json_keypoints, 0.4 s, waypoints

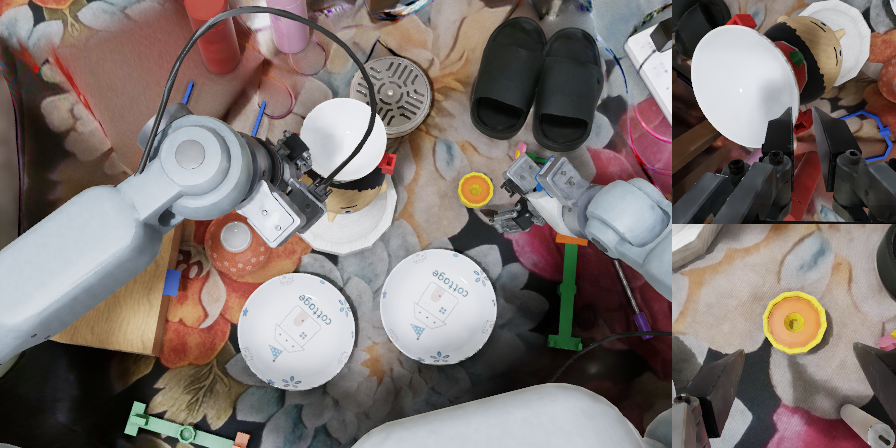R 391 -263 74, 40 29 -87, 59 -81 0, 72. L 418 33 373, 18 -34 -92, -43 82 -38, 14. Camera 118 64 1436, 21 -5 -98, -24 -97 0
{"right": {"points": [343.0, -298.5, 178.4, 364.3, -225.7, 74.5, 418.6, -300.6, 74.4]}, "left": {"points": [396.4, 73.4, 484.1, 411.1, 46.5, 366.9, 425.5, 19.0, 379.8]}}

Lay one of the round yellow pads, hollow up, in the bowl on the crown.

{"right": {"points": [368.6, -281.8, 128.2, 386.9, -208.1, 24.1, 444.9, -281.9, 24.4]}, "left": {"points": [396.4, 74.2, 485.6, 411.3, 47.5, 368.2, 426.3, 19.2, 381.7]}}
